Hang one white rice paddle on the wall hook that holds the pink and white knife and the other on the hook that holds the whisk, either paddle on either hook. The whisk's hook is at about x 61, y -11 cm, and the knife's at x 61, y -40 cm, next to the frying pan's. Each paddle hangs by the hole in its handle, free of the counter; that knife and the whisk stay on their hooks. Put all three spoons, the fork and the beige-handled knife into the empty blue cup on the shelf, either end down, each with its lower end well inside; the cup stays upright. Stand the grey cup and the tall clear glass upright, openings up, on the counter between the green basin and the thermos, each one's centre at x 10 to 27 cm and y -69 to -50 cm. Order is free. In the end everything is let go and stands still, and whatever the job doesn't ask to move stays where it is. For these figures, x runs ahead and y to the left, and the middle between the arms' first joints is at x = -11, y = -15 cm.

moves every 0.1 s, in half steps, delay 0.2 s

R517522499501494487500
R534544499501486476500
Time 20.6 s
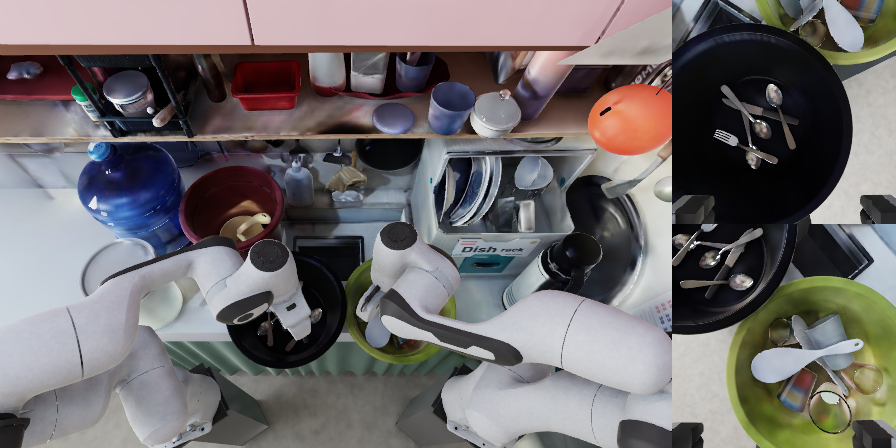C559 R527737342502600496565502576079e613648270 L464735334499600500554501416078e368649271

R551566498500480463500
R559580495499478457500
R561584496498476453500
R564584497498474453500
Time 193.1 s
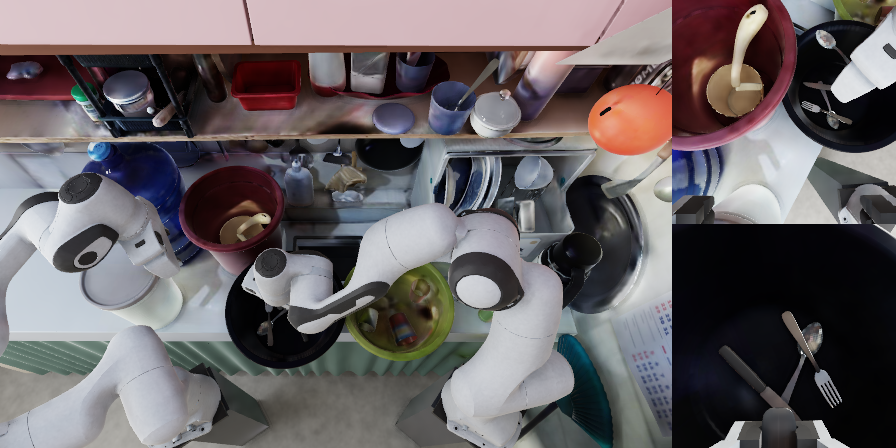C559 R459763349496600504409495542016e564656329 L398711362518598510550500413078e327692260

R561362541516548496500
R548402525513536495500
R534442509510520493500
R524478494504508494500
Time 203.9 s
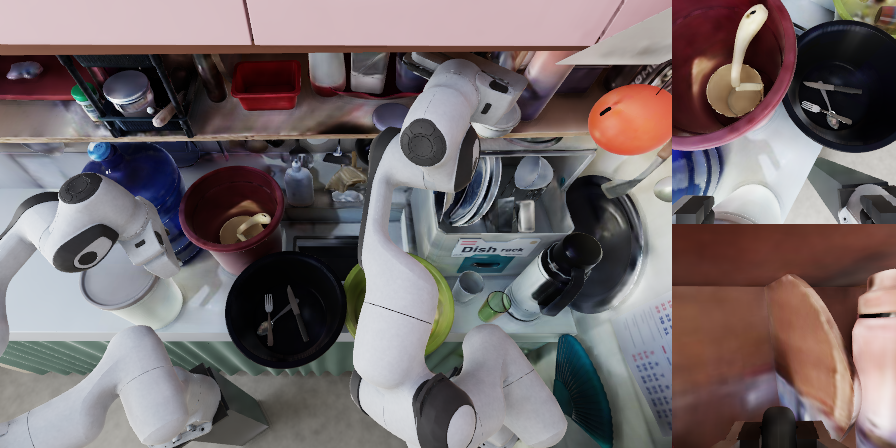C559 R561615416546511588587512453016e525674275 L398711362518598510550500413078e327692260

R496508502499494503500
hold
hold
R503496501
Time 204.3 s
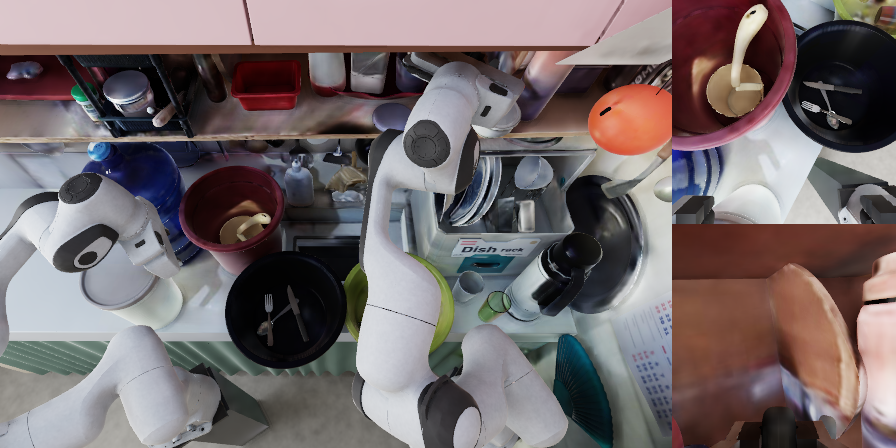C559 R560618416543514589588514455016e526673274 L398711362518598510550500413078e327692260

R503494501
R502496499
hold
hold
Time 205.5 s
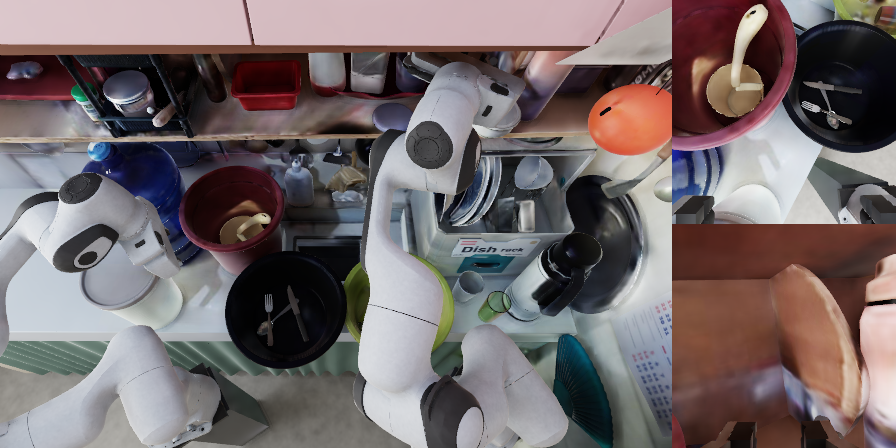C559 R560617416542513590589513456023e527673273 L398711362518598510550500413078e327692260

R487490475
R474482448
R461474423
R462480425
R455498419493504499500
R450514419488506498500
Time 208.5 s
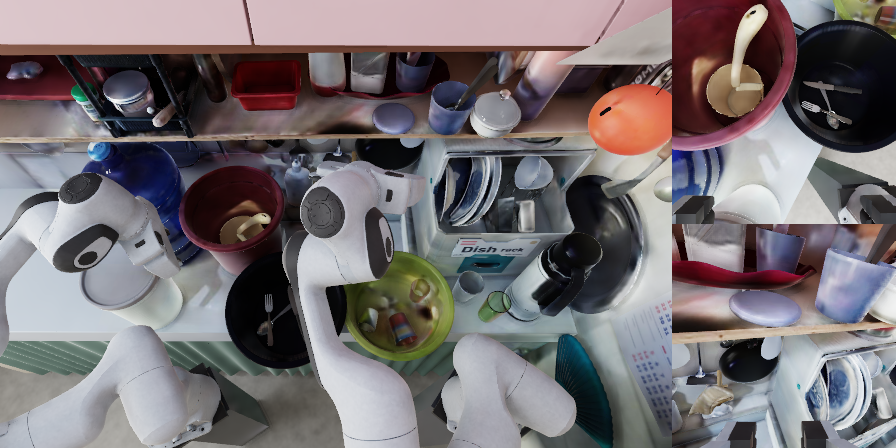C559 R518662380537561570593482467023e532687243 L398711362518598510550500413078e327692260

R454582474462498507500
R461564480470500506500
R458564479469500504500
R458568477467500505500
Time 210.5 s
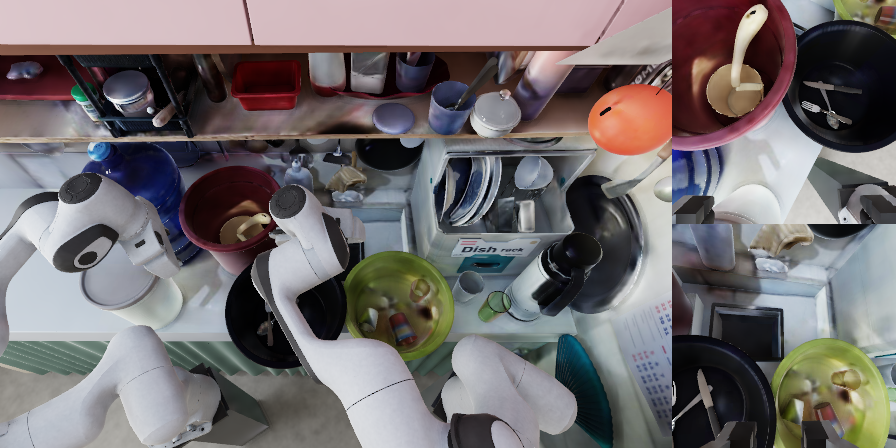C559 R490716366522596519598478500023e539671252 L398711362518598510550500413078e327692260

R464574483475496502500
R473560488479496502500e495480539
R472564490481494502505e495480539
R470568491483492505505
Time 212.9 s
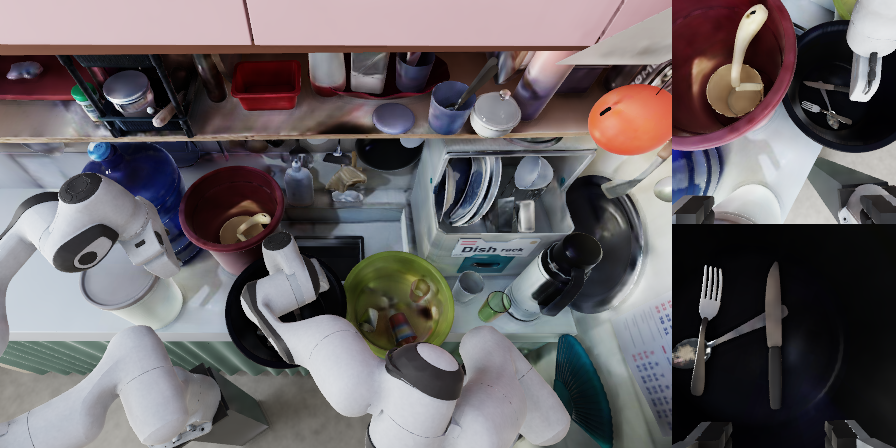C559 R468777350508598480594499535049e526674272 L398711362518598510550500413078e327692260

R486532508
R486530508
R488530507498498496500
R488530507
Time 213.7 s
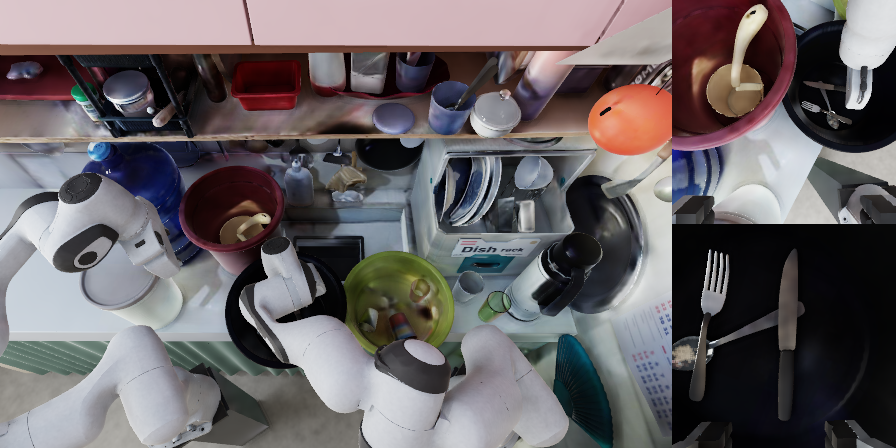C559 R465783349508597478593501537049e523677274 L398711362518598510550500413078e327692260

R493510509
R496512510
R495510509
R498508505
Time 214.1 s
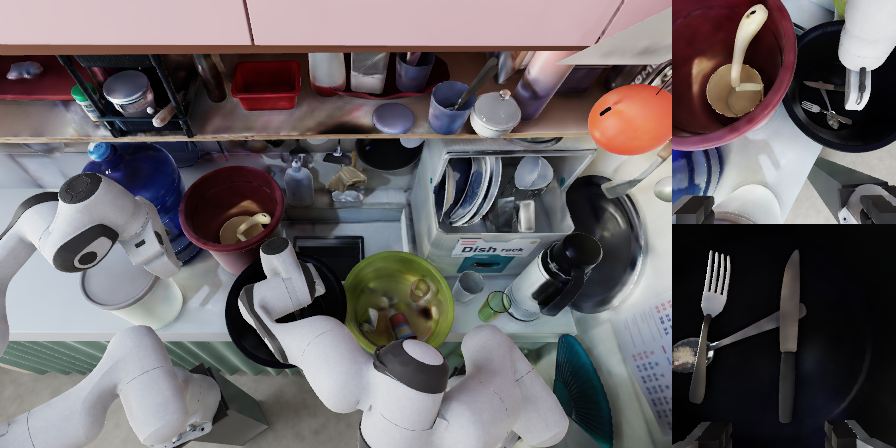C559 R465784350508597478593501538049e523678274 L398711362518598510550500413078e327692260

R499504503
hold
R500498496
R500496496
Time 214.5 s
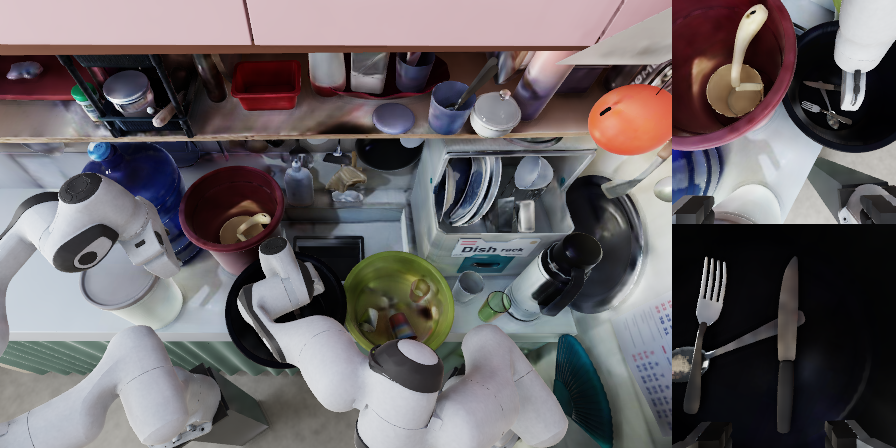C559 R465785351509597479593500538049e521680275 L398711362518598510550500413078e327692260

R500496496
R501496497
R502496499
R502496499
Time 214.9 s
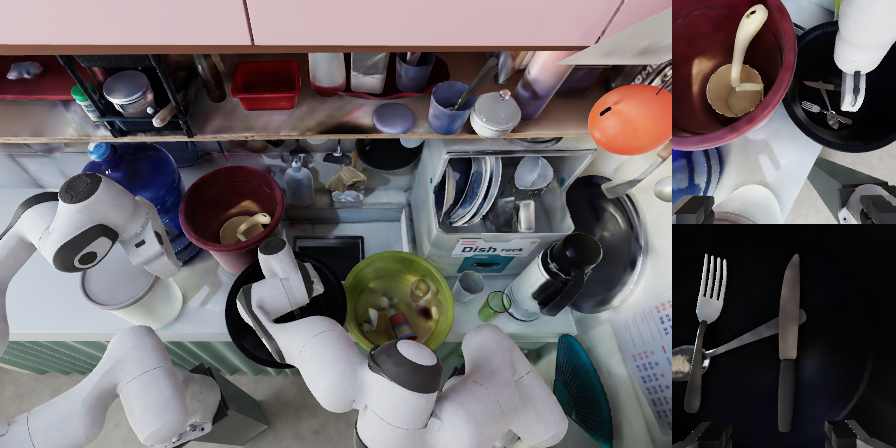C559 R464785351509597478593499538049e521680275 L398711362518598510550500413078e327692260

R502496499
R502496499
R499526503498500501506
R494556507498500501506
R493580509
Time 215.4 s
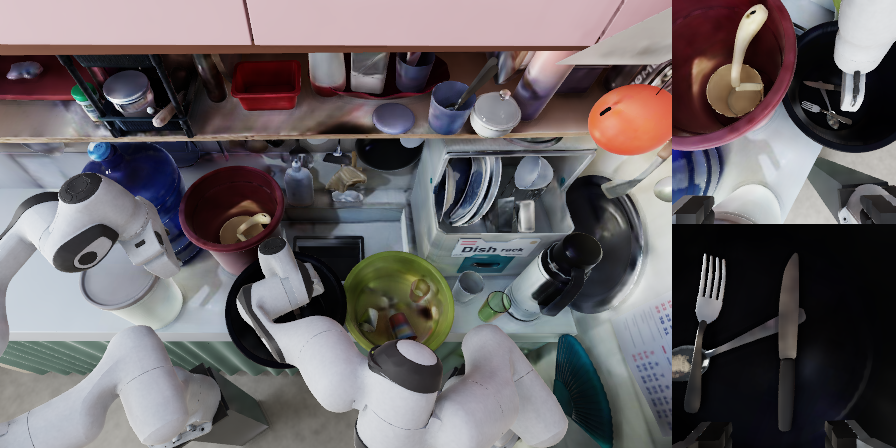C559 R464785351509597478593500537051e521681275 L398711362518598510550500413078e327692260

R495578513
R497578512504498500500
R495568509507496501500
R493562505508494503500
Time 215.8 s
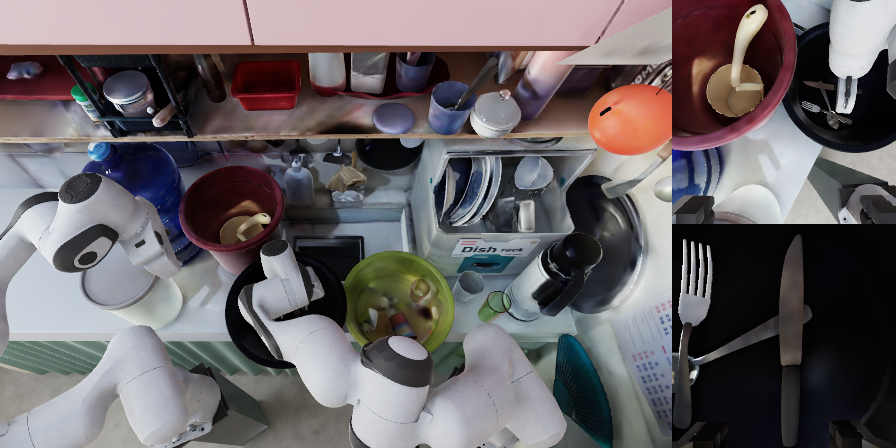C559 R465794350509596474594500534054e518684277 L398711362518598510550500413078e327692260

R493552503508494503500
R495544504506494504500
R496538506506494504500
R496534506506494504500
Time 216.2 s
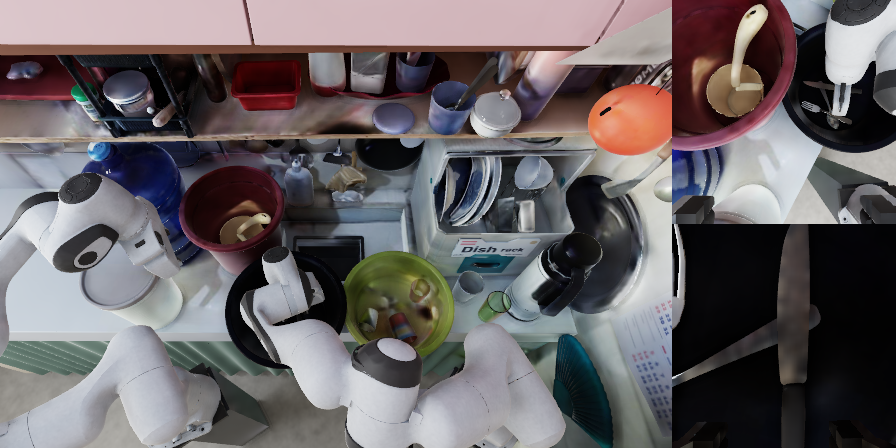C559 R464801350509596475594499534054e516688277 L398711362518598510550500413078e327692260

R496532506506494504500
R498530505506494504500
R498530505506494504500
R498528505506492504500
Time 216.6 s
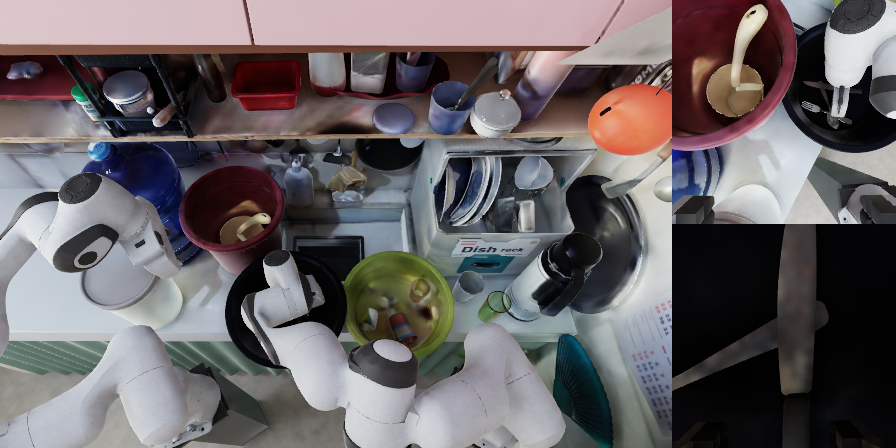C559 R465804349509596475594500533054e515690277 L398711362518598510550500413078e327692260

R497522508505492502500
R497518508505494502500
R495514509506494504500
R495512509506494504500
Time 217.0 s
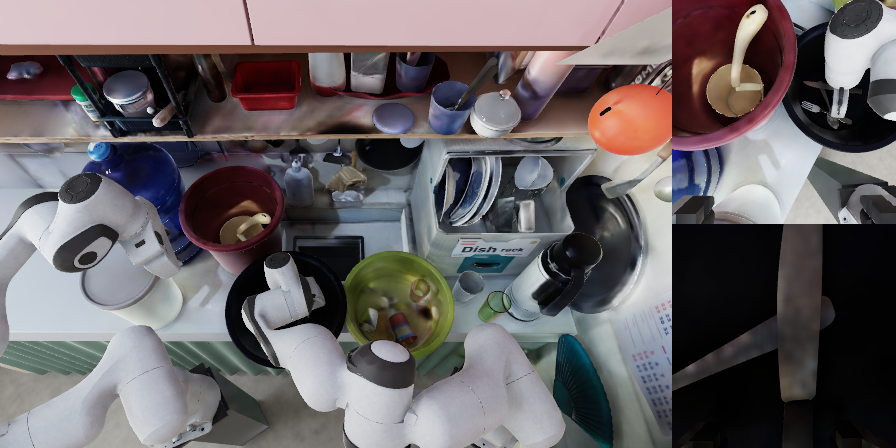C559 R465806349509596475594499534054e515691277 L398711362518598510550500413078e327692260

R495512509506494504500
R497512508506494504500
R498510505503494503500
R500508504
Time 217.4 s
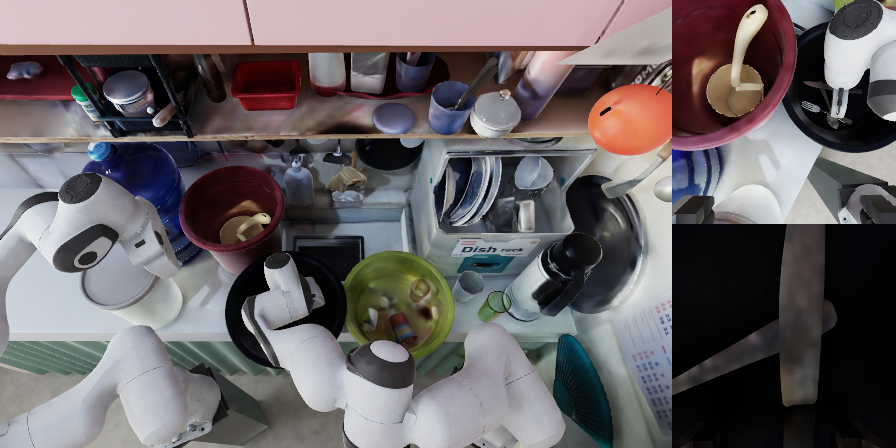C559 R464807349509597477594500535054e515692277 L398711362518598510550500413078e327692260

R499504503
hold
hold
hold
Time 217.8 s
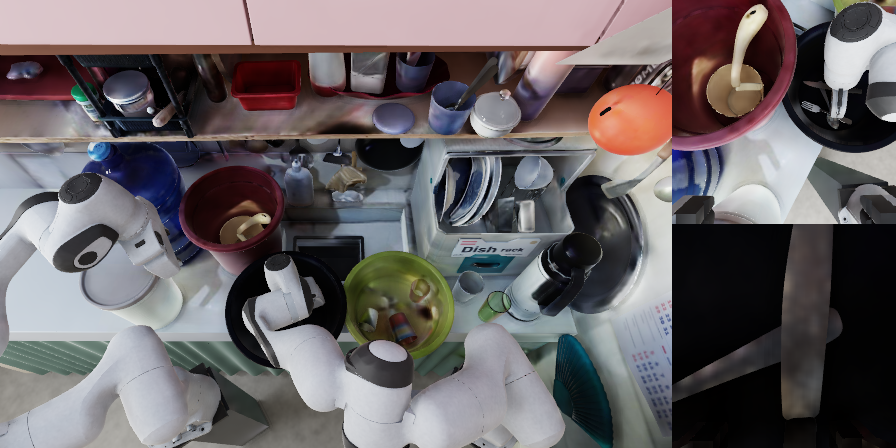C559 R464808350509597478593500537054e514692277 L398711362518598510550500413078e327692260

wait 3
R502500499500502500495
R502500499500502500495
R502500499500502500493
R502500499500502500493
R502500499500500500493
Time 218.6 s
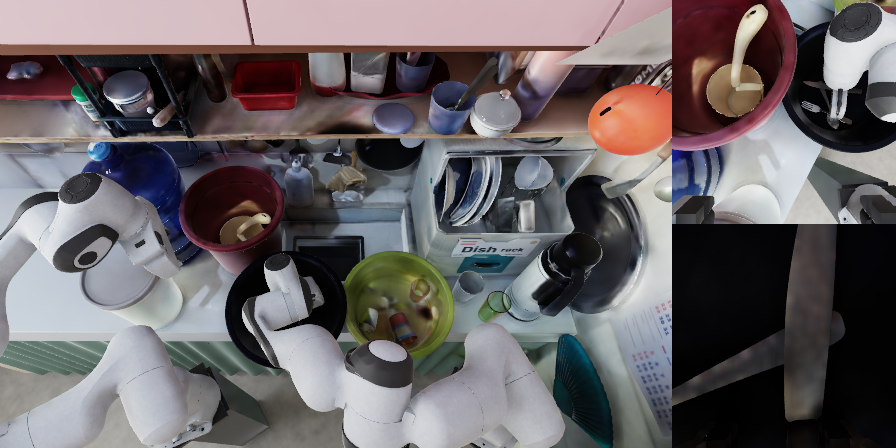C559 R464808350508597478593500537047e514692277 L398711362518598510550500413078e327692260

R502500499500500500493
R502500499500500500495
R502500499500500500493
R502500499500500500493
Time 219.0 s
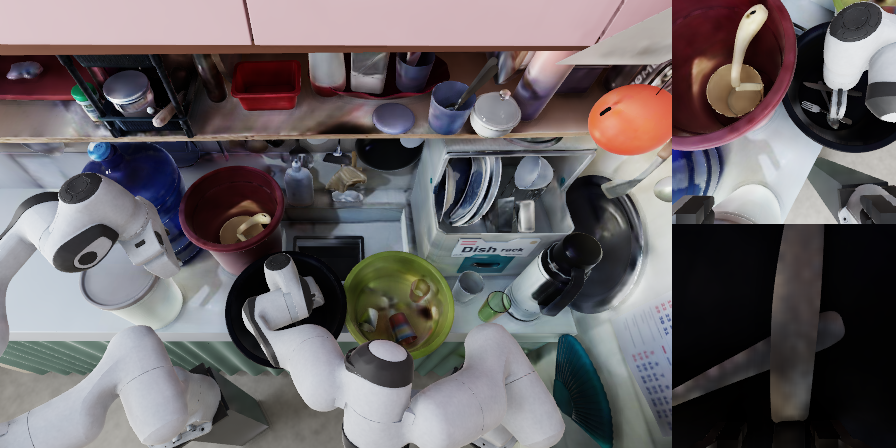C559 R464808350508597478593501537020e514692277 L398711362518598510550500413078e327692260

R502500499500500500493
R502500499500500500494
R502500499500500500495
R502500499500500500495
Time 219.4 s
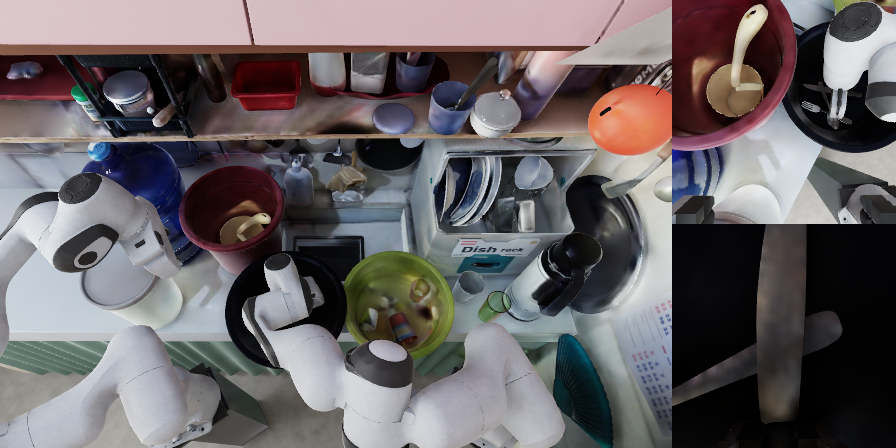C559 R464808350508597478593501537016e514692277 L398711362518598510550500413078e327692260

R501480502500500500506
R499458507
R498418505
R496378502
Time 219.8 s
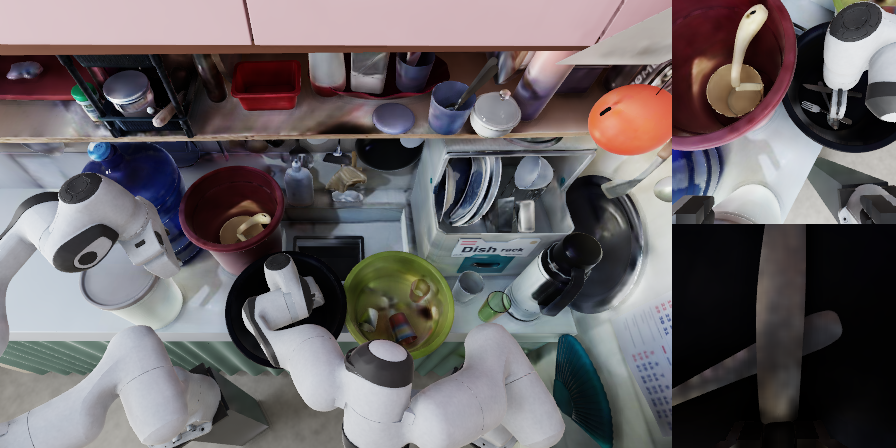C559 R464808350508597478593501536015e515691277 L398711362518598510550500413078e327692260

R498346490
R502330480
R510328478497510497500
R517332480498516496500
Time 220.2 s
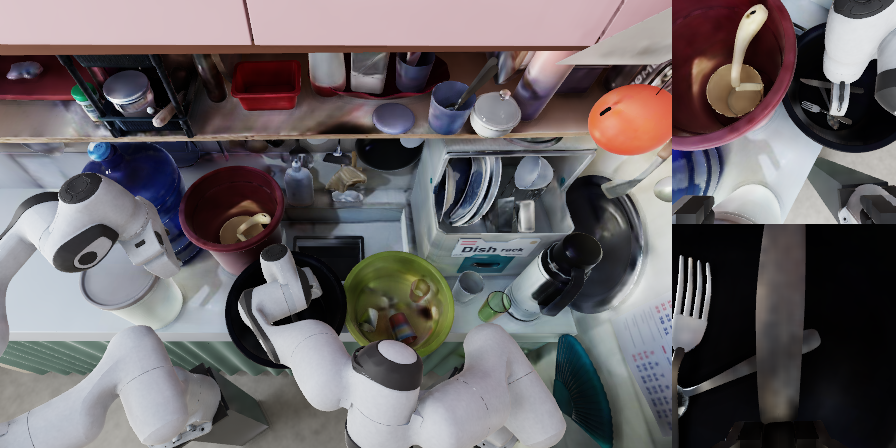C559 R462795353507598480593501538015e517686276 L398711362518598510550500413078e327692260

R528340488501528497500
R534346494504536498500
R541352500506544499500e566436461
R544358501508548499500e563446460
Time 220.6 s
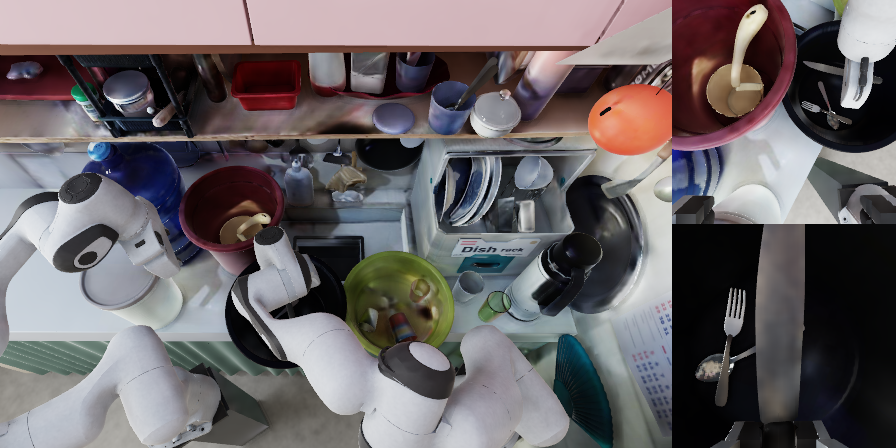C559 R462768354504598483596501528015e526674272 L398711362518598510550500413078e327692260

R545362503508550499500
R543366504510550498500
R536406498505536496500
R529446492500522496500
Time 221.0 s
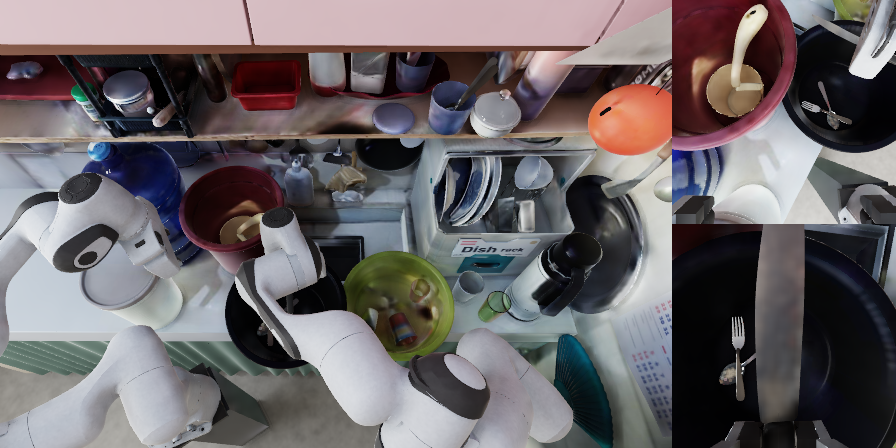C559 R465747357498599490600503505015e533668267 L398711362518598510550500413078e327692260

R523480488495512493500
R521496487495508493500
R521496487495506493500
R518494486497504493500
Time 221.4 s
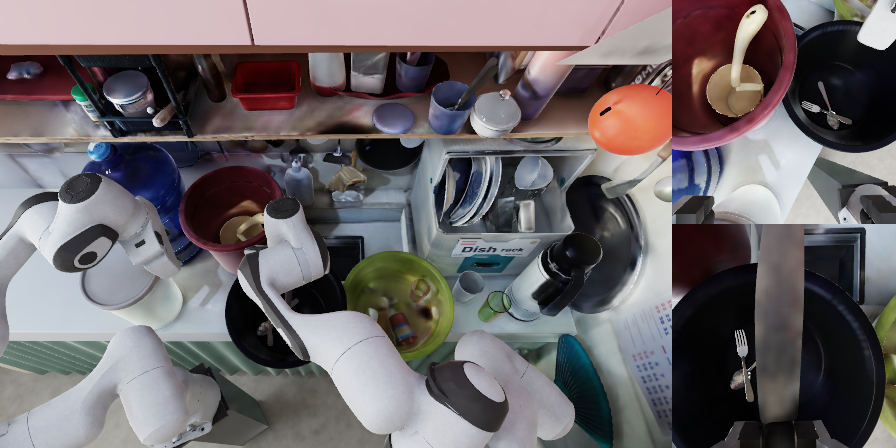C559 R467741358496600492600504497015e536666265 L398711362518598510550500413078e327692260

R514492487496502495500
R509492492
R505494496
R502496499
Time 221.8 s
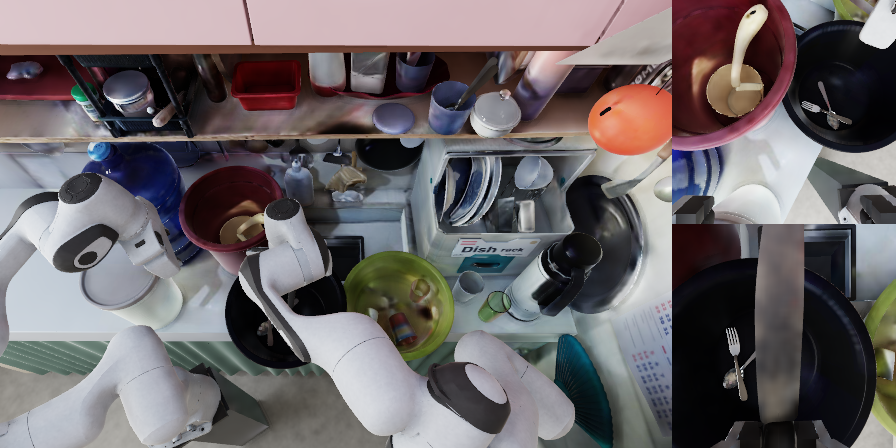C559 R469741356499600491600501496015e536666265 L398711362518598510550500413078e327692260

hold
hold
hold
hold
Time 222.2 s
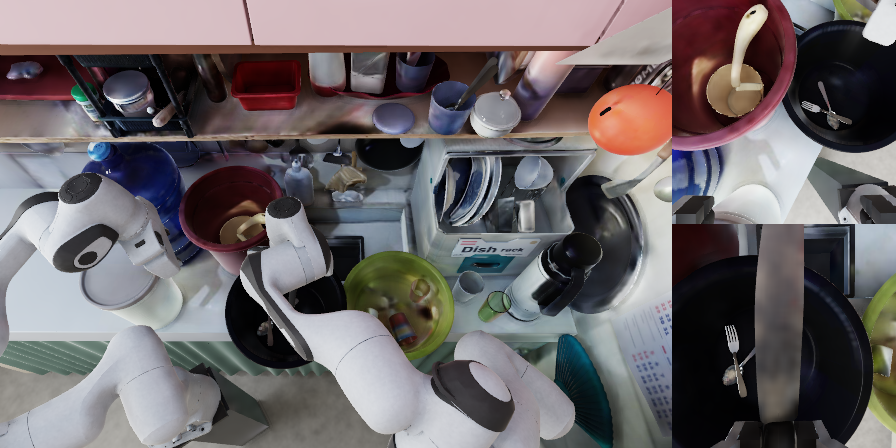C559 R469740356498599489600501496015e537665265 L398711362518598510550500413078e327692260

hold
R523462512513504495500
R545422524527506491500
R566386533537508489500
R574368536542510486500
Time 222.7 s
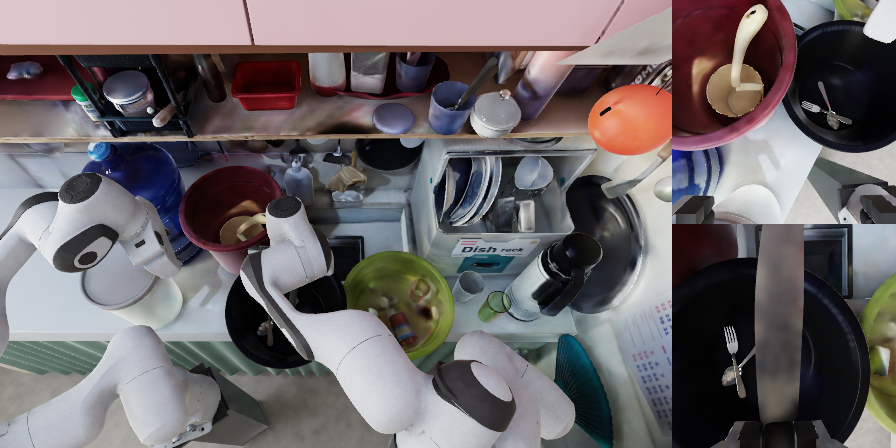C559 R471738357500600491600500495015e538664264 L398711362518598510550500413078e327692260

R578366534546512485500
R578368534548512484500
R578370534549512483500
R579370532549512482500
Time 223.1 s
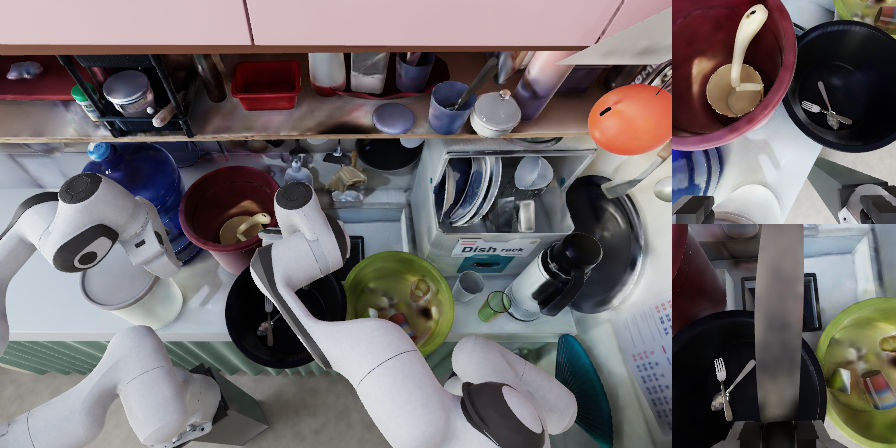C559 R483716364505599511599496489015e544664257 L398711362518598510550500413078e327692260

R579370532549512482500
R578368530549512482500e489548448
R578366530549510482500e486544456
R573364530549510482500
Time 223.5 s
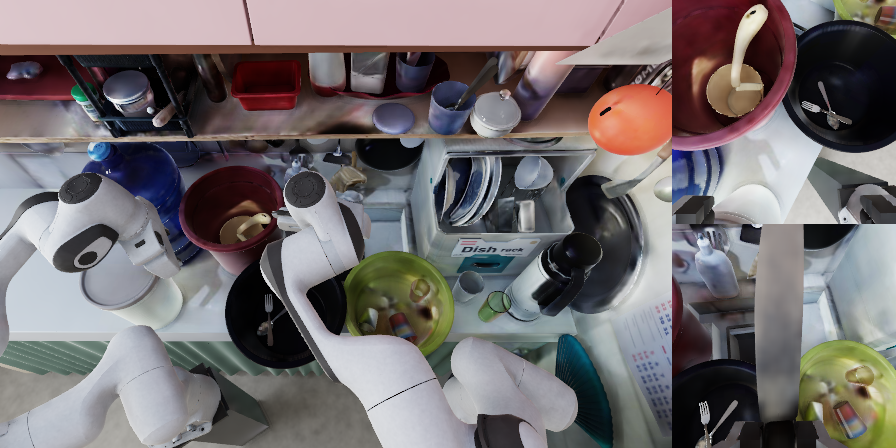C559 R495697370514594532598492482015e545667250 L398711362518598510550500413078e327692260

R571360533549508482500
R568358536550508481500
R568356538550506481500
R567356541550506479500
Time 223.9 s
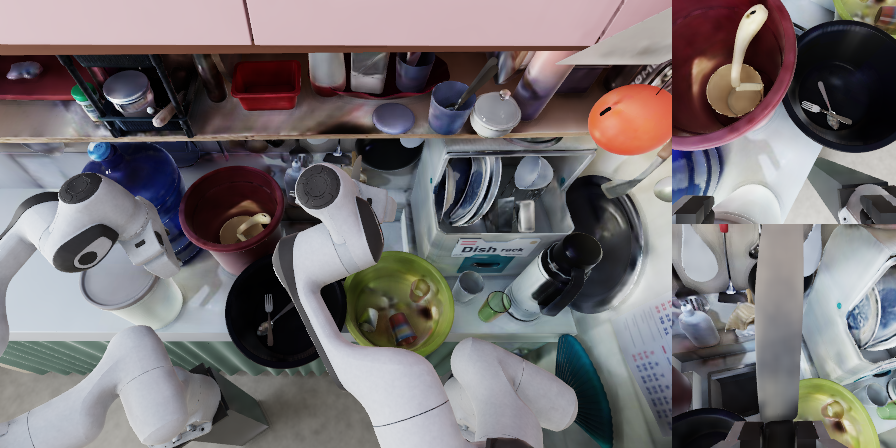C559 R506680374522586547596490474015e544670246 L398711362518598510550500413078e327692260

R570354542550506479500
R569354540549508477500e461528510
R569354540549508477500e461524516
R567352539549508477500
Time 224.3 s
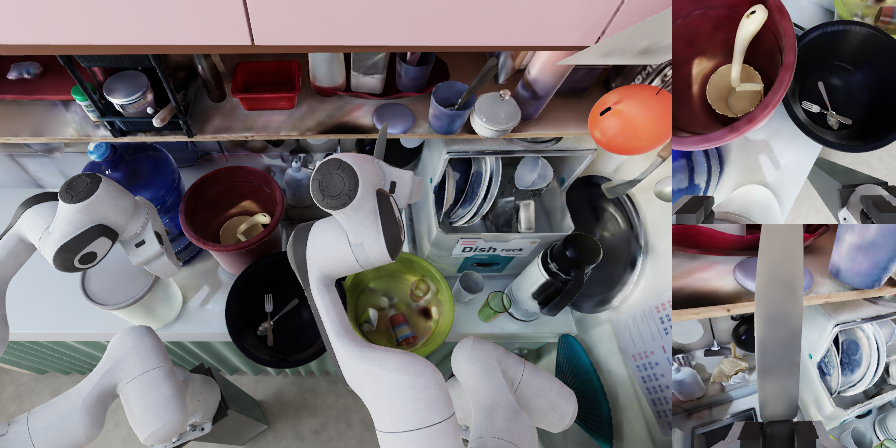C559 R520657380531570565593490466015e542673246 L398711362518598510550500413078e327692260

R568352536549506477500
R569352534549506477500
R572358532551506476500
R573364530553506475500
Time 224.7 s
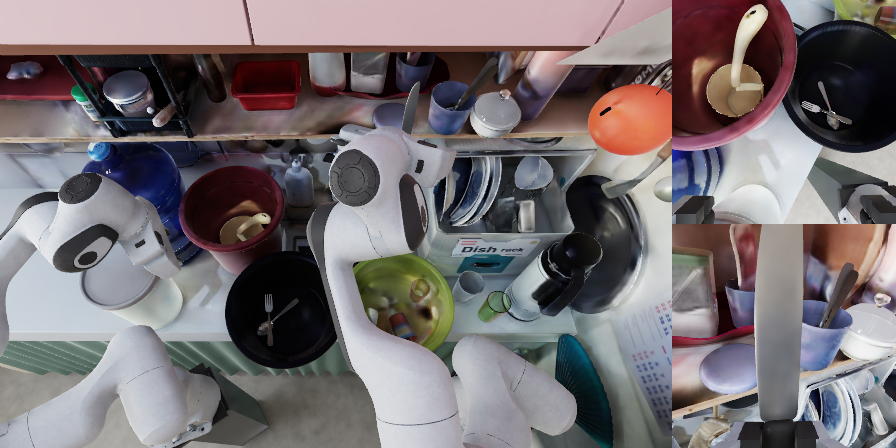C559 R532637387538551577591493459015e539673248 L398711362518598510550500413078e327692260

R567392539544504477500
R559420547534502479500
R545454550523502482500
R534472555513500486500
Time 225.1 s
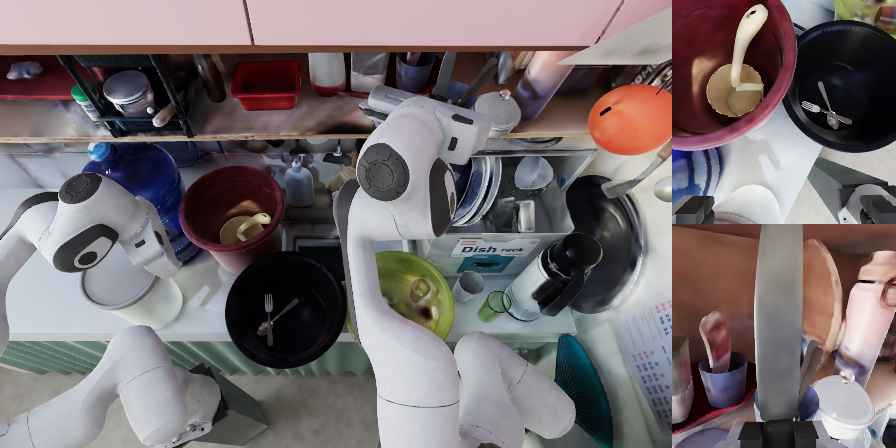C559 R543621392543533584590496456015e536673252 L398711362518598510550500413078e327692260

R522482556508498488500
R514488559506496489500
R510488559504496490500
R507488558505496491500
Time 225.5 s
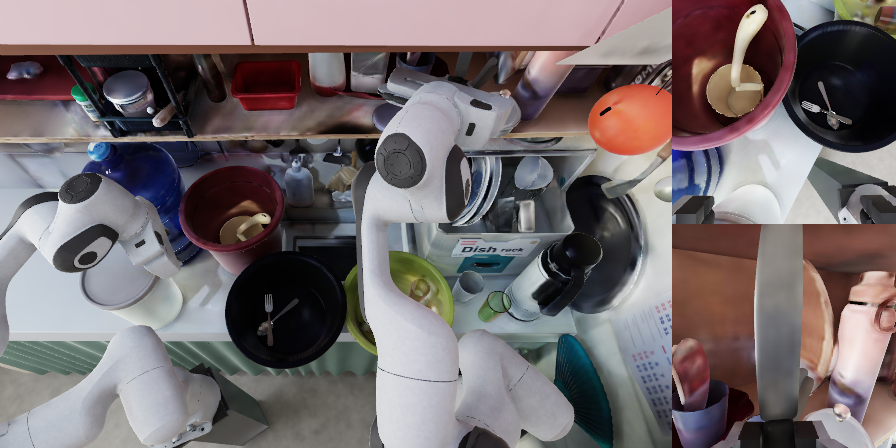C559 R551618400546527585589496454015e534671258 L398711362518598510550500413078e327692260

R505484552505496491500
R501482548505496491500e505478537
R498480542503496492500e503480533
R495480539503496492500
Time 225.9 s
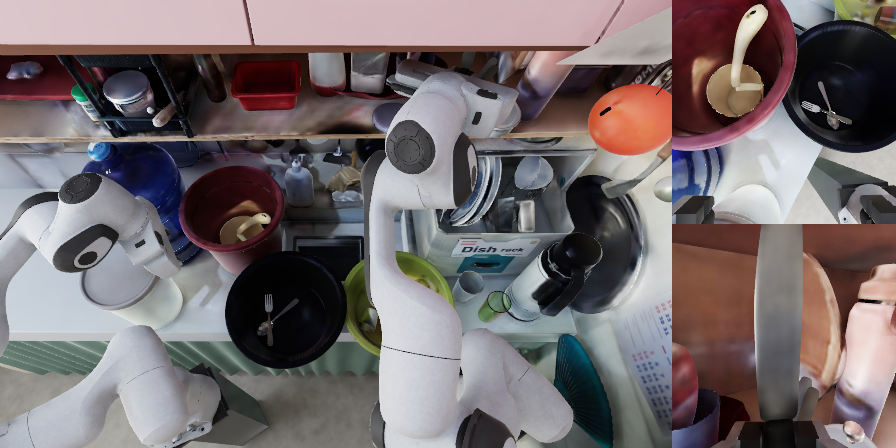C559 R555619406546526585588496453015e535668262 L398711362518598510550500413078e327692260

R494482537504496494500
R494484537504496494500
R491492530501498493500
R489498524498498494500
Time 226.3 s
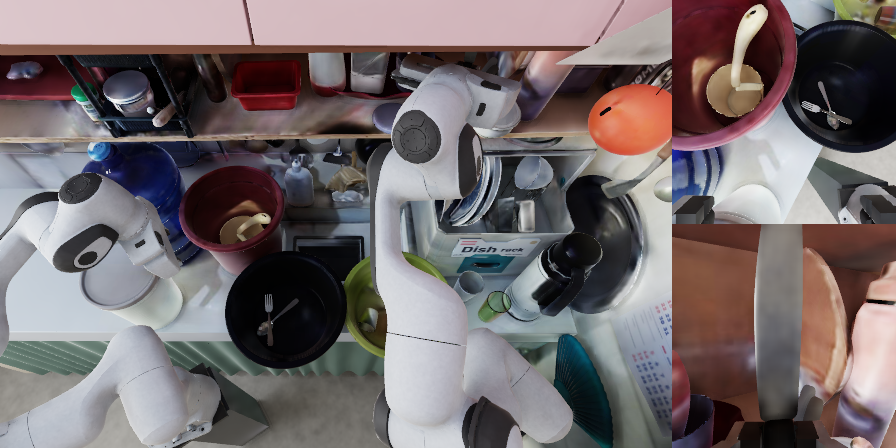C559 R557619410545527585589495454015e536666265 L398711362518598510550500413078e327692260

R484506518495498493500
R481510512493498494500
R482524510487500495500
R486534508483500496500
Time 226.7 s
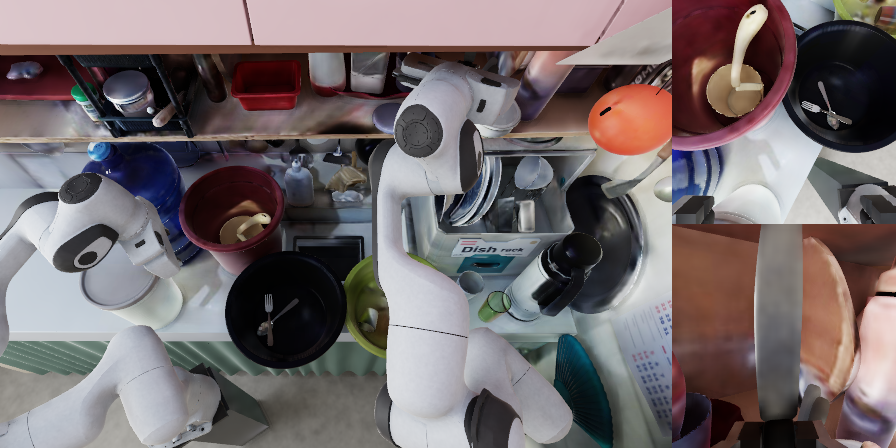C559 R557622413545529584589494454015e536665267 L398711362518598510550500413078e327692260

R486536508483500496500
R486522508488498497500
R487520505490496496500
R487518505490496496500
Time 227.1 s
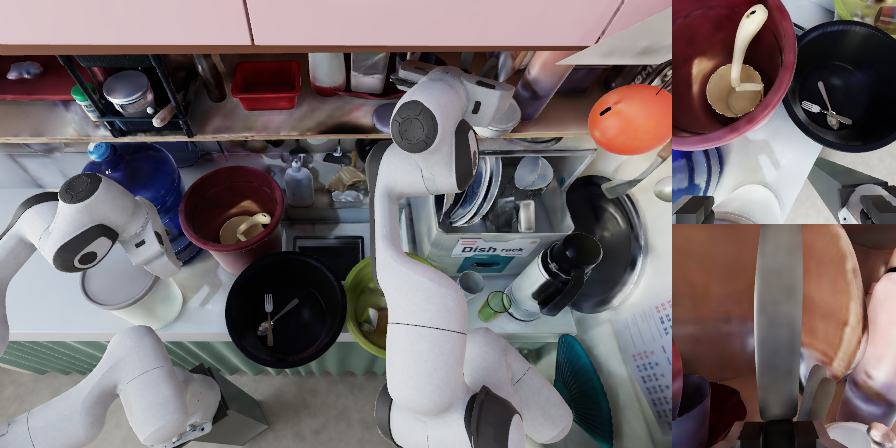C559 R557627414546535581588492453015e537665267 L398711362518598510550500413078e327692260

R486518504490496496500
R486518504490496496500
R486518502490496496500
R486518502490496496500
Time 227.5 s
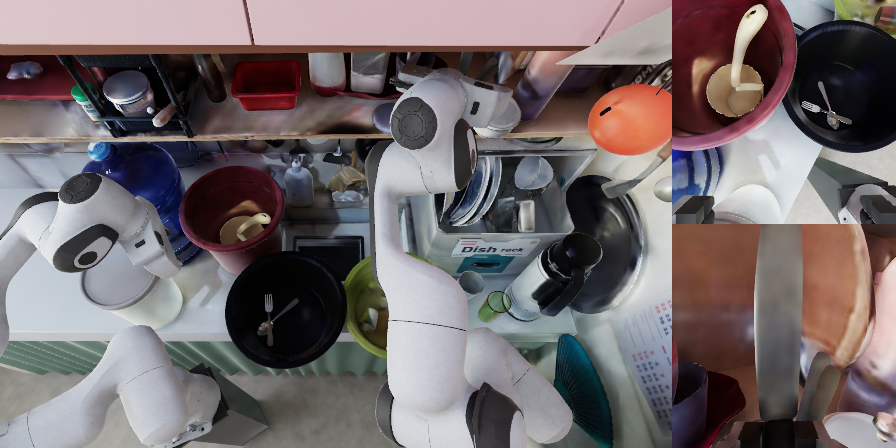C559 R557630414546539580588491453015e537664268 L398711362518598510550500413078e327692260

R484518503490496496500
R484512503491496495500
R485506500494496496500
R485500500496496495500
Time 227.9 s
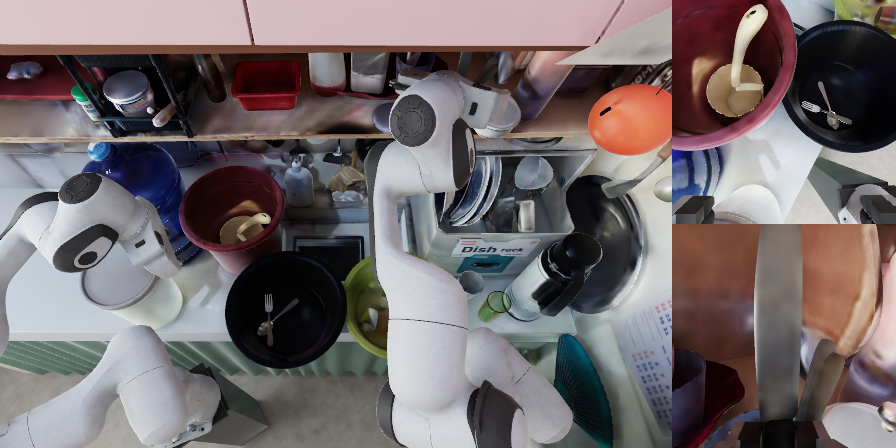C559 R557633415547542578588489453015e537664268 L398711362518598510550500413078e327692260

R485496500498494494500
R485496500498494494500
R485496500498494494500
R487496501
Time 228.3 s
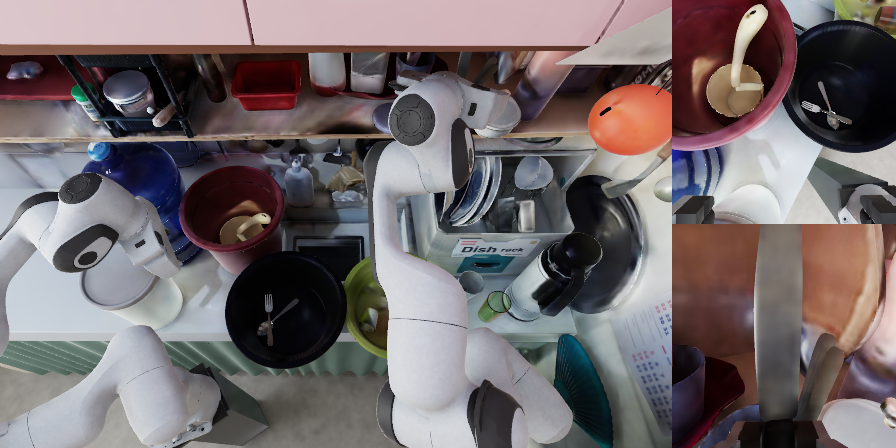C559 R557634415547543577588488454015e537664268 L398711362518598510550500413078e327692260

R490496502
R494496502
R496496502
R499496503
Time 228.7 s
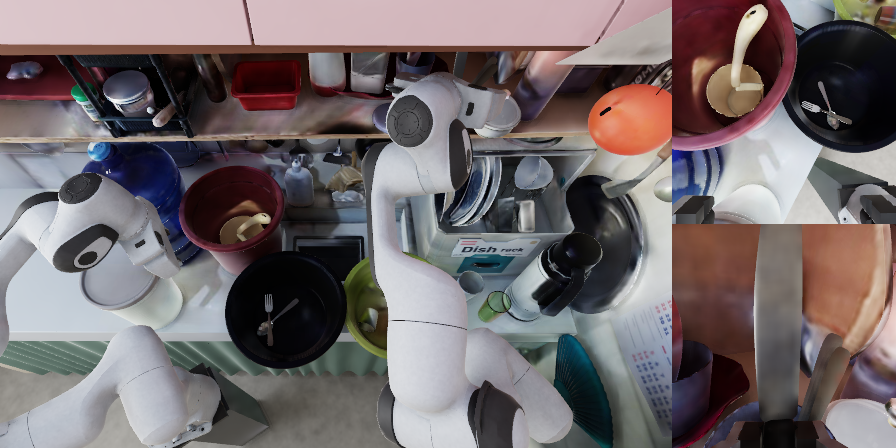C559 R556634415546543578588486455015e537664268 L398711362518598510550500413078e327692260

hold
hold
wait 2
R501498502501502502517
R501498502501502502517
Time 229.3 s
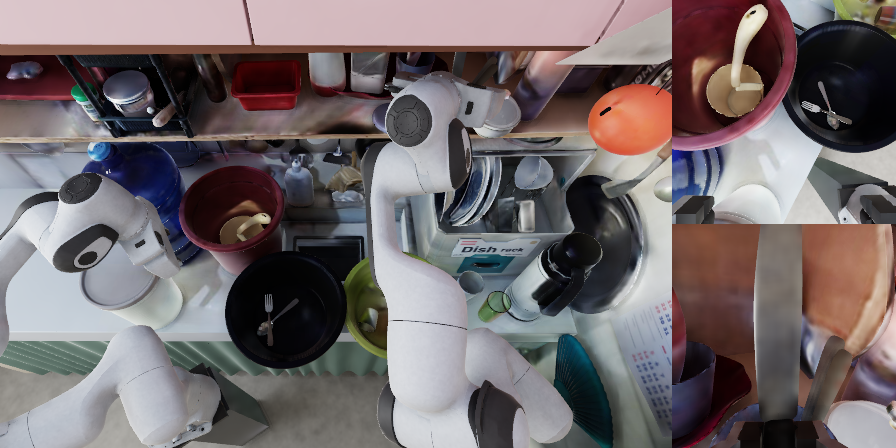C559 R555634415546543578589486456015e537664268 L398711362518598510550500413078e327692260

R500498500501502502512
hold
hold
hold
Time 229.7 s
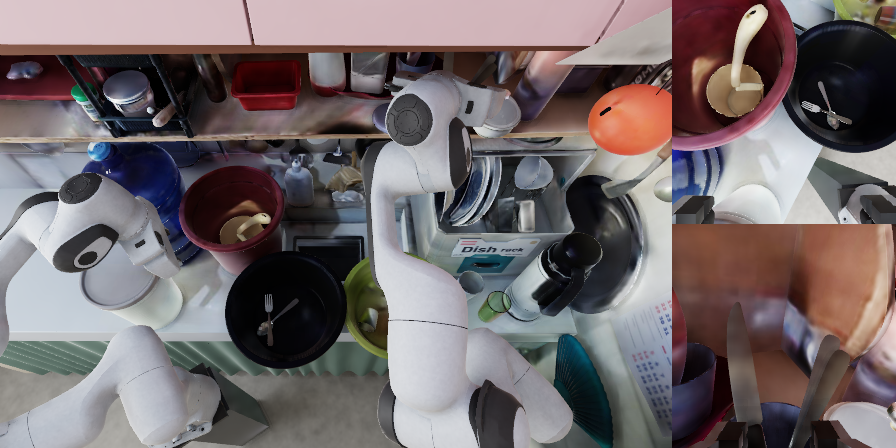C559 R555633415545542578589486456030e538663268 L398711362518598510550500413078e327692260

hold
hold
R487488475507500497500
R475472452515500494500
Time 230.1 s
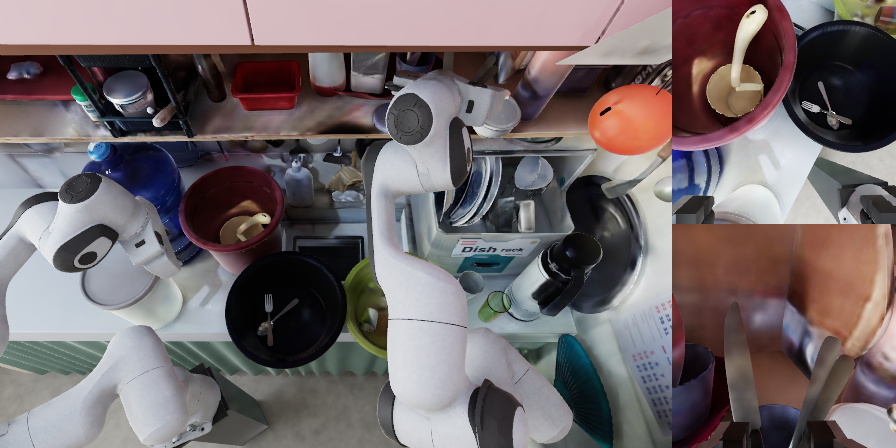C559 R555633415546543578589487456030e537664267 L398711362518598510550500413078e327692260

R466458430519500490500
R471462432518500492500
R466470421518500497500
R464482415518500501500
R461490408517500504500
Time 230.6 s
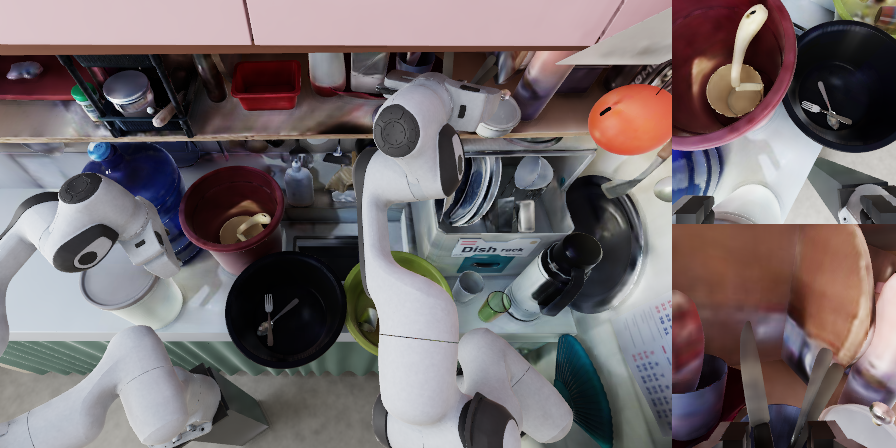C559 R550627408547535581588487455030e535668263 L398711362518598510550500413078e327692260

R473498422512500503500
R470518424507498512500
R465536428505496522500
R459548428501494528500
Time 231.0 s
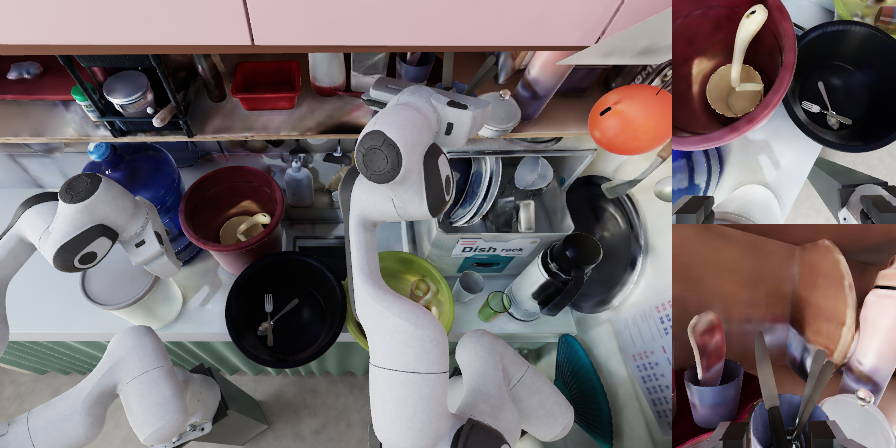C559 R542625399546531584589491455030e534673257 L398711362518598510550500413078e327692260

R455560430497494534500
R454570433494496537500
R462566442493496535500
R466572449491498534500
